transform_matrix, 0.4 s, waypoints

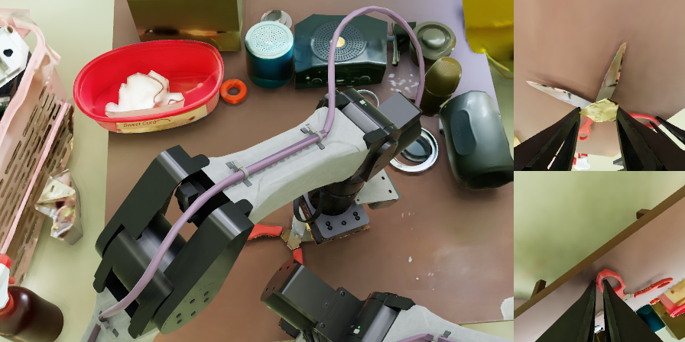R 153 -46 16, 32 20 -93, 41 85 32, 9. L 277 -55 40, -3 14 -99, -92 -39 -3, 45. Camera -15 -7 833, 42 4 -91, 2 -100 -4
right matrix: -0.856 0.408 0.319 0.153 0.481 0.854 0.197 -0.046 -0.192 0.322 -0.927 0.016; gripper: 0.009
left matrix: 0.389 -0.921 -0.027 0.277 -0.911 -0.389 0.138 -0.055 -0.137 -0.029 -0.990 0.040; gripper: 0.045

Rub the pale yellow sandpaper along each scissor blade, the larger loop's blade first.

right matrix: -0.862 0.398 0.315 0.153 0.470 0.860 0.201 -0.046 -0.191 0.321 -0.928 0.016; gripper: 0.000
left matrix: -0.146 -0.989 0.017 0.272 -0.966 0.146 0.212 -0.059 -0.213 0.014 -0.977 0.030; gripper: 0.034
